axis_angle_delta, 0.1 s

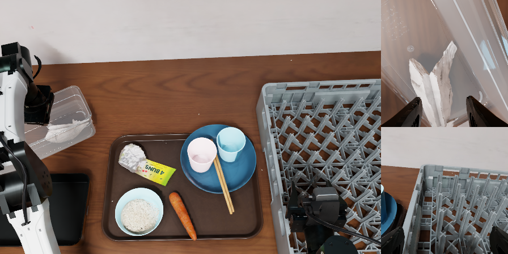R 246 -263 166, 99 -8 -13, -6 -99 11, 69. L 503 390 93, 14 9 -99, 99 -6 13, 36. Camera 2 -7 879, 50 0 -87, -4 -100 -2

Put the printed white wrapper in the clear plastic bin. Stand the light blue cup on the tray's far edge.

right position: 1.7 1.3 0.7; rotation: -0.01 0.94 0.34 7.2; gripper: 4.0
left position: -0.2 -0.1 3.5; rotation: 0.26 -0.96 0.00 4.1; gripper: 3.6
